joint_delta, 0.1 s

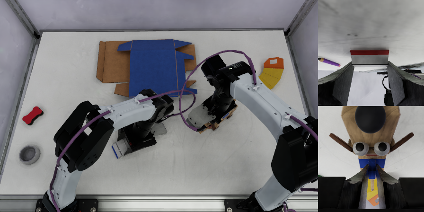R joints 22 102 80 -69 -3 -107, 314 -204 102, -4 3 -100, 77 64 -1, 12. L joints -45 125 86 -73 -7 15, 214 131 21, -19 35 -92, -88 -47 0, 55. Camera -25 -3 869, 42 1 -91, 0 -100 -1

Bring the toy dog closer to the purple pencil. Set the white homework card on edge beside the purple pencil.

R543496553454506611488 L551379440532515533489
